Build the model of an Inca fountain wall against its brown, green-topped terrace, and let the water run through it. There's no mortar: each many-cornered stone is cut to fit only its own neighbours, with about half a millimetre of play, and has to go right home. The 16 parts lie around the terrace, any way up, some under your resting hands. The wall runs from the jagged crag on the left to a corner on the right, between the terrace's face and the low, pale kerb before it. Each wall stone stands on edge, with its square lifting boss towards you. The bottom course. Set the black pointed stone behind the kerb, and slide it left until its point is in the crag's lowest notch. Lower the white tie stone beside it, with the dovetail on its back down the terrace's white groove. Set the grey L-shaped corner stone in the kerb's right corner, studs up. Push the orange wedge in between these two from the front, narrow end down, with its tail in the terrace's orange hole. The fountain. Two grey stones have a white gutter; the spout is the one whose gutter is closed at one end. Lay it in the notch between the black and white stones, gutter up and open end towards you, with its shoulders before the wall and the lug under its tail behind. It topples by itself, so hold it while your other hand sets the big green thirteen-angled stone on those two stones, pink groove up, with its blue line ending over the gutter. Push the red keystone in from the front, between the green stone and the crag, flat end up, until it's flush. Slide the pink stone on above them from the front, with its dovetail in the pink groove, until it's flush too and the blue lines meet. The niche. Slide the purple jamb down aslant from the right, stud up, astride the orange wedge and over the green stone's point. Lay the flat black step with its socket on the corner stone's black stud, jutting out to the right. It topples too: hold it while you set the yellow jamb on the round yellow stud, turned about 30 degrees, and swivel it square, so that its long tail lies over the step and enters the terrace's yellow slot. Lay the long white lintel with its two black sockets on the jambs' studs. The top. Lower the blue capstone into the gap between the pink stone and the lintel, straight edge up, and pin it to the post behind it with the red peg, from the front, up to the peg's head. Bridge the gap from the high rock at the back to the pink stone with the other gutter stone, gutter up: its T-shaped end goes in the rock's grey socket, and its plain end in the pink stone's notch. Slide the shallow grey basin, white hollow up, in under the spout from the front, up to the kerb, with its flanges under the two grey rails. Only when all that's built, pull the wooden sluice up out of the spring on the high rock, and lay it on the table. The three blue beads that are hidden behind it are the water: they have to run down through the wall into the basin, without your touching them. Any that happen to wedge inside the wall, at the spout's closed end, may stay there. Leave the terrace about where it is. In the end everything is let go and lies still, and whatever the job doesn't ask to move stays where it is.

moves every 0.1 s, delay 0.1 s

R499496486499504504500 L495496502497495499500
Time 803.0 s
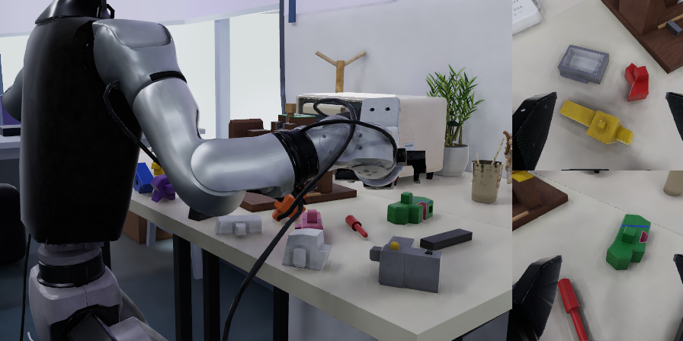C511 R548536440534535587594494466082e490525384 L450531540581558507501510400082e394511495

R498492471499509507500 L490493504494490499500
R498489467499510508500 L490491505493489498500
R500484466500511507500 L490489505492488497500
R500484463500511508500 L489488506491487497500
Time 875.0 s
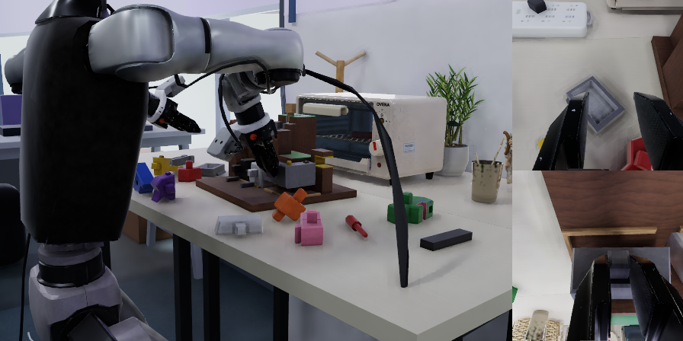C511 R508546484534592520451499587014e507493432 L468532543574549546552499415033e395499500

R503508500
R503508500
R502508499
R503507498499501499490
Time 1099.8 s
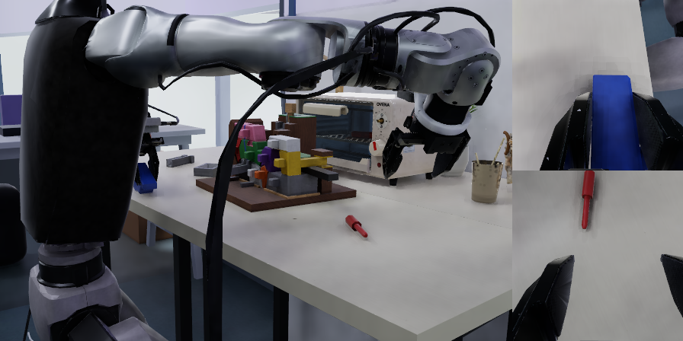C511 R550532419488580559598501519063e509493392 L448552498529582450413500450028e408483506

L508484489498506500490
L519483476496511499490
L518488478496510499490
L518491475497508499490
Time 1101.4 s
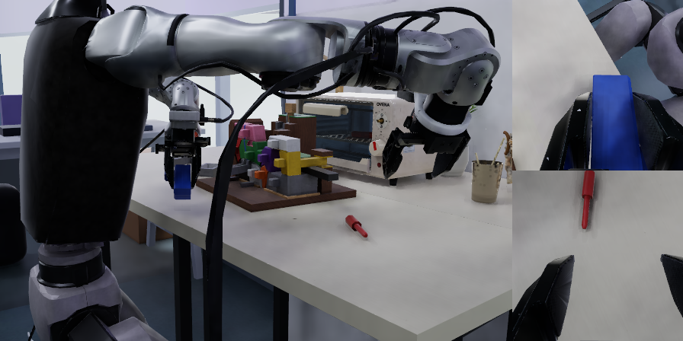C511 R550532419488580559598501519063e509493392 L470547463505579439401497489028e431494512

L509503497503504497490
L505506500502501498490
L503507500
L503504500
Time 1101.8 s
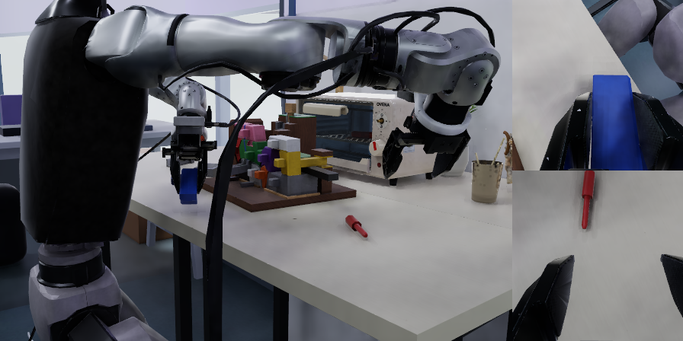C511 R550532419488580559598501519063e509493392 L472549462503581442400498492028e434496511

L503503500
L503504499
L503503498
L503502499
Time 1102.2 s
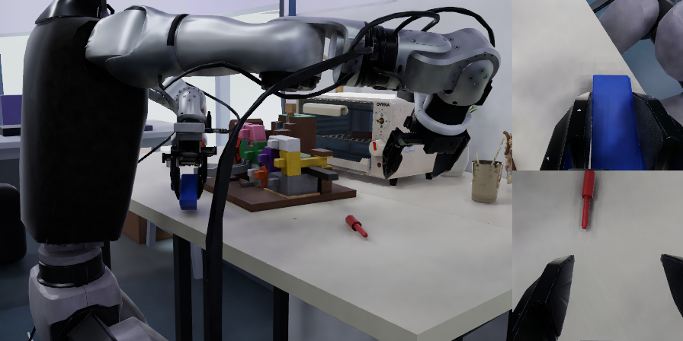C511 R550532419488580559598501519063e509493392 L472551462503581442400498492028e435497511

L503501499
L503501499
L503500498
L502500499
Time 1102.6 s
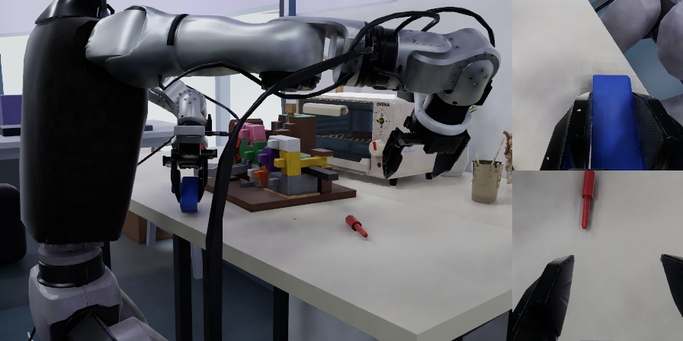C511 R550532419488580559598501519063e509493392 L473552462503581442400499493028e435498511

hold
hold
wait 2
L501500500500501499521
L501500500500501499521
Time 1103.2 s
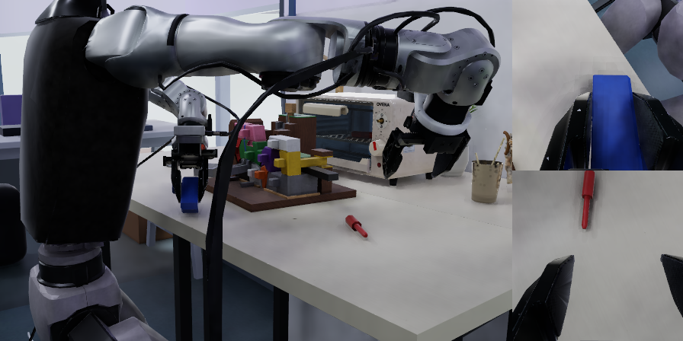C511 R550532419488580559598501519063e509493392 L473552462504581442400499493030e435498511

L501499499500501499515
L501498499
L501498499
hold
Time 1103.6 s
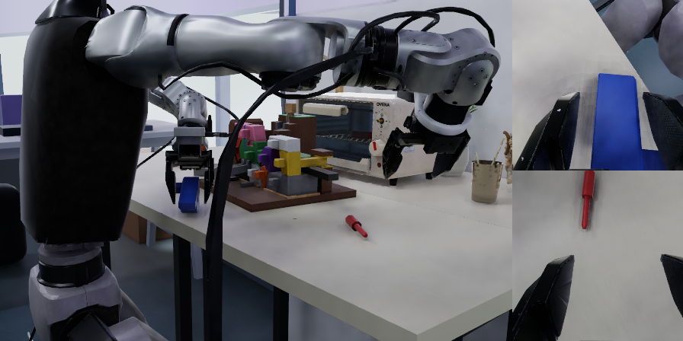C511 R550532419488580559598501519063e509493392 L473553462504581442400500493047e435498511

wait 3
L500497502
L500494505
L499481514
L498470521
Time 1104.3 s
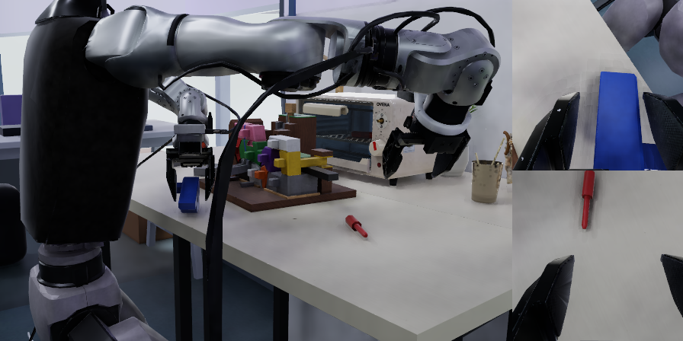C511 R550532419488580559598501519063e509493392 L473551463504582443400501494047e434497511

L498459521499499498500
L497455516498500495500
L503465510499500488483
L509477504499501482483
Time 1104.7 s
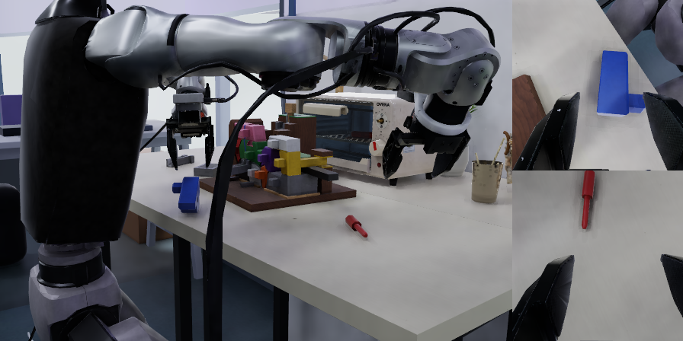C511 R550532419488580559598501519063e509493392 L473538471509583444400506493044e427489512

L515486501500501479490
L518490503502500478500
L519490504502499477500
L518489505502499477500
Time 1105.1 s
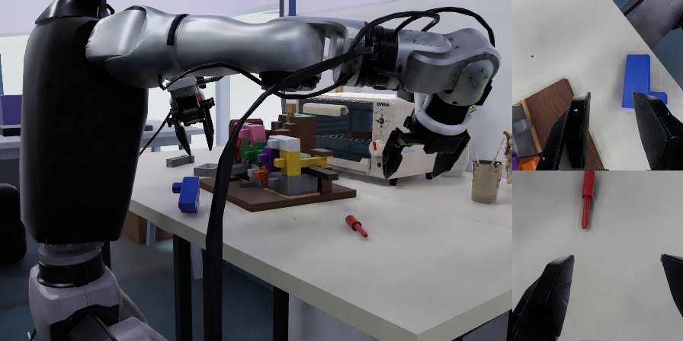C511 R550532419488580559598501519063e509493392 L478533472528578444405529494031e422487511

L517488505502499477500
L517487505502500477500
L516486505502499477500
L515485505502499477500
